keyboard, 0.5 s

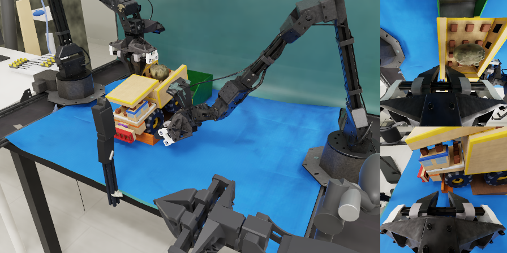R -87 497 807, -77 51 38, 46 3 89, 24. L -169 383 960, 2 100 5, 86 1 -51, 15. Camera 546, 0 51 86, 100 0 0

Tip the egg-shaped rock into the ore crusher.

L> d5 r20 w8 k10 j6 x15
